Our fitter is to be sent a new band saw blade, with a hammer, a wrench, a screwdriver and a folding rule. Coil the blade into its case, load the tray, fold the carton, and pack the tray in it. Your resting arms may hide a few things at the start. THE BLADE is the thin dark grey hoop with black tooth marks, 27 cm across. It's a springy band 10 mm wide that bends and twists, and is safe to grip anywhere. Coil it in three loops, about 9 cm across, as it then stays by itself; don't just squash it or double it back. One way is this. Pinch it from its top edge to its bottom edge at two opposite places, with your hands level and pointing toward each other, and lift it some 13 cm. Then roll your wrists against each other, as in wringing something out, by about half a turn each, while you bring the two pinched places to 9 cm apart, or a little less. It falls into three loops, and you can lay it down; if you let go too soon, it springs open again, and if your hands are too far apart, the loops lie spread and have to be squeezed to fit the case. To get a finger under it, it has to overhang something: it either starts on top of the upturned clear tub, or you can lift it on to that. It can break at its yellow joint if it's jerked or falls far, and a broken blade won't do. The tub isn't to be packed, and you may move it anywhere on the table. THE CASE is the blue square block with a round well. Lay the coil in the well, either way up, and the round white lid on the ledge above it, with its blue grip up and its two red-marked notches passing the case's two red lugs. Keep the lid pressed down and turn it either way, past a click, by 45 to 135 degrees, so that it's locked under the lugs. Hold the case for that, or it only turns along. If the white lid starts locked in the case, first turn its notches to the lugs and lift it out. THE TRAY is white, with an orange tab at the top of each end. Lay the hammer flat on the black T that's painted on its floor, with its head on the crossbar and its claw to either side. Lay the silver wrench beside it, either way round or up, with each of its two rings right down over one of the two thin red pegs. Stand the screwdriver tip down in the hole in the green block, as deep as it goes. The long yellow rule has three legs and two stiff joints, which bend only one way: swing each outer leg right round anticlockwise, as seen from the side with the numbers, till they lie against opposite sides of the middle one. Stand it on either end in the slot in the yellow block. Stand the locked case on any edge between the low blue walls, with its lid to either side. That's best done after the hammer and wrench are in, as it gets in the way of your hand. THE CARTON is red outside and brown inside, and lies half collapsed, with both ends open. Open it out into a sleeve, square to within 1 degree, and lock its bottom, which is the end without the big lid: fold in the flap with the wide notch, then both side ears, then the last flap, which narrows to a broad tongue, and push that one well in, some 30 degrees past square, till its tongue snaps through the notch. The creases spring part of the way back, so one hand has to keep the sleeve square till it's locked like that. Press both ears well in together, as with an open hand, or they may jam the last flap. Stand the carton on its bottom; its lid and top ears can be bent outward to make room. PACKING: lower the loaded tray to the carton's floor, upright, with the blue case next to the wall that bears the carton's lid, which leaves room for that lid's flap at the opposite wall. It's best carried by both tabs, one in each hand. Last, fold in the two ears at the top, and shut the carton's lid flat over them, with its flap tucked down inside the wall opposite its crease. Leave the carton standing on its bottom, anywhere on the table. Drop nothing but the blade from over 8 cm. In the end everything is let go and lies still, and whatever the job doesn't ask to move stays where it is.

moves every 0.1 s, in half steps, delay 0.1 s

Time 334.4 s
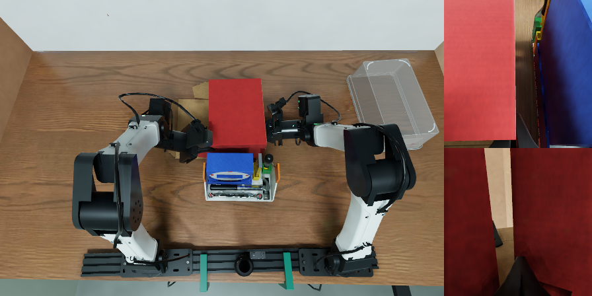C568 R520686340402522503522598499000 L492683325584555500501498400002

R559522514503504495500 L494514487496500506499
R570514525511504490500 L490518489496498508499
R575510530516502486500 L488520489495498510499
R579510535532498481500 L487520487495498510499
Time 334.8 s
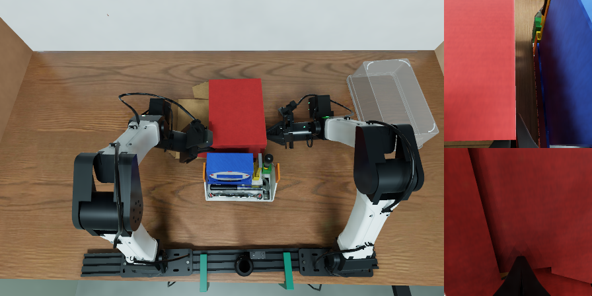C568 R529687339403525503525596488000 L492683325584555500501498400002

R581512541547494478500 L488520489495498510499
R587514545567490474500 L488520489495498510499
R589512546578484470500 L488520489495498510499
R589510546587480465500 L488520489495498510499
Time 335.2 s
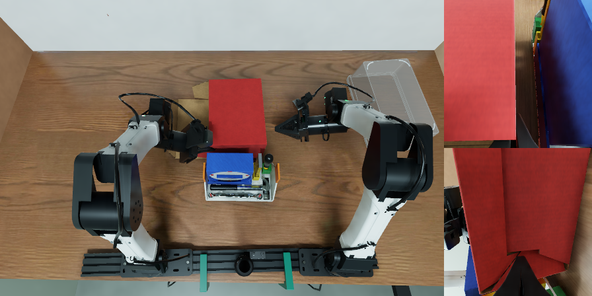C568 R540683343406533506533594505000 L492683325584555500501498400002

R592510548591478463500 L488520489495498510499
R588510543585478465500 L488520489495498510499
R585504541582478467500 L488520489495498510499
R561508530557482475500 L488520489495498510499
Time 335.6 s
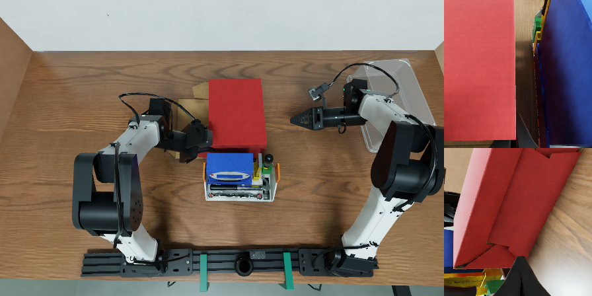C568 R552681348411542514544577546000 L492683325584555500501498400002

R538512519534488482500 L488520489495498510499
R523516511516494491500 L488520489495498510499
R520516508506498494500 L488520489495498510499
R518514509 L488520489495498510499
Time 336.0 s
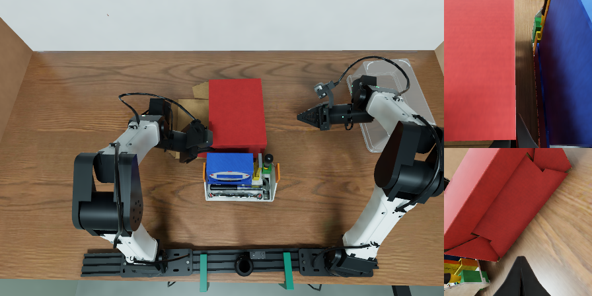C568 R556680350413546517546564562000 L492683325584555500501498400002

R518514509 L488520489495498510499
R518514509 L488520489495498510499
R518514509 L488520489495498510499
R518512509 L488520489495498510499
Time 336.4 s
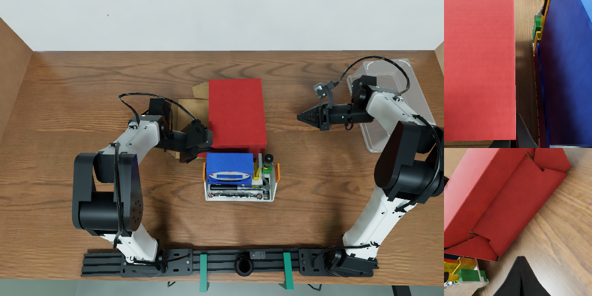C568 R556680350413546517546563563000 L492683325584555500501498400002

R516512510 L488520489495498510499
R511514507 L488520489495498510499
R508516504 L488520489495498510499
R507516502 L488520489495498510499
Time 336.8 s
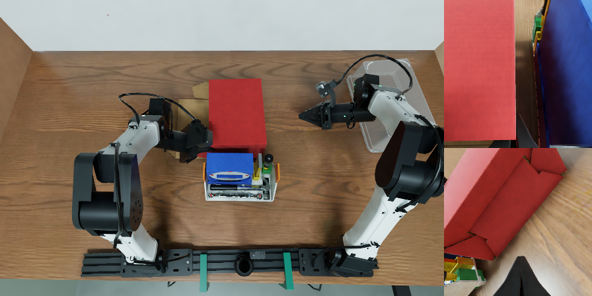C568 R557680351414547518547561564000 L492683325584555500501498400002

R507516502 L488520489495498510499
R507516502 L488520489495498510499
R507516502 L488520489495498510499
R507516502 L488520489495498510499
R507516502 L488520489495498510499
R507516502 L488520489495498510499
R505514503 L488520489495498510499
R503506503 L488520489495498510499
L488520489495498510499
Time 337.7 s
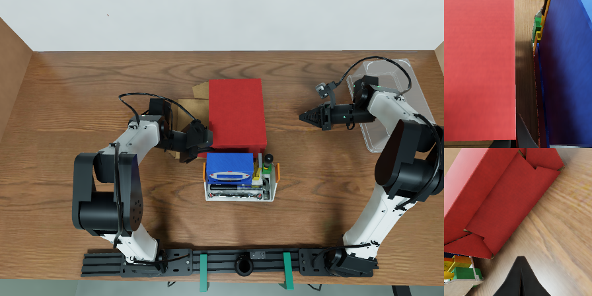C568 R558682351414547517547562563000 L492683325584555500501498400002

L488520489495498510499
L488520489495498510499
L488520489495498510499
R520482498 L496496499499504517499
R538464494 L502472512504510524499
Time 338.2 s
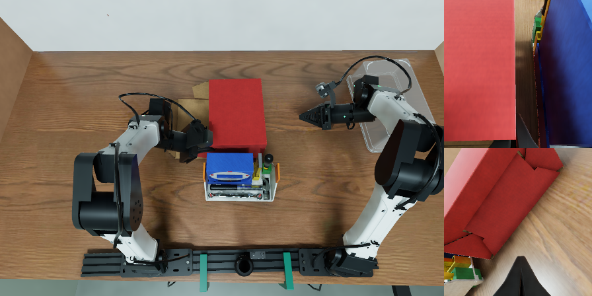C568 R558681351414547517547563562000 L492682325584555500501498400002

R561442494 L510448524510516537499
R574430494510498499500 L517432532516520541499
R570432502517496494500 L520428535521526544499
R562440509522496491500 L521428537525530542499
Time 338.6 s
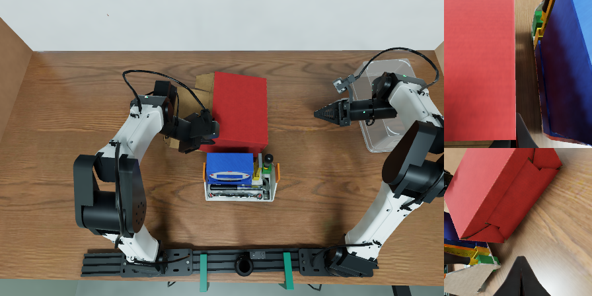C568 R568671349413547516547567557000 L492675328570571495494498400002

R535460522524494484500 L523436539528534541499
R514474531523494480500 L527440537530538541499
R497484541522496476500 L529446537530540541499
R489488550521498474500 L531450536530540539499
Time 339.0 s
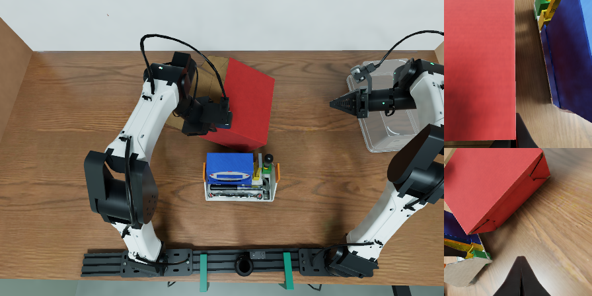C568 R576663353417551522551555566000 L493666334545589493481502402002

R479482551518500477500 L531456536530540539499
R472472549518502479500 L532458534529542537499
R474464549517506482500 L533466531529542537499
R475456546517508482500 L535470529529542537499
